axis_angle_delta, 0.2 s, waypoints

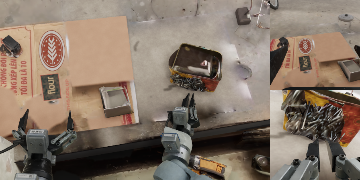R 488 -183 32, 87 -41 -27, -30 -88 37, 13. L 418 223 263, 95 -13 -28, -15 -99 -4, 101. Camera 108 53 1078, 38 -5 -92, -14 -99 0

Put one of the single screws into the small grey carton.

right position: 0.3 -0.1 0.0; rotation: -0.89 -0.38 0.26 0.1; gripper: 1.2
